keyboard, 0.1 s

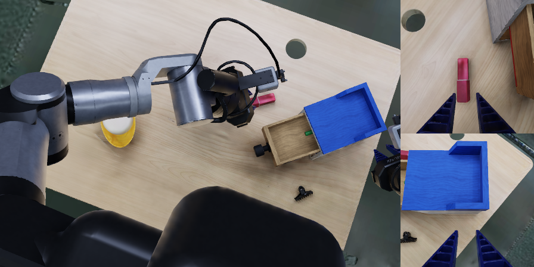R 365 1062 140, -20 83 52, 93 -2 38, 25. L 113 1154 262, 52 85 13, 26 0 -97, 29. Camera 1226, 0 99 16, 100 0 0

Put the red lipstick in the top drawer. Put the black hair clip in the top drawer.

R> a4 f7 s9 L> d4 f11 w2 e1
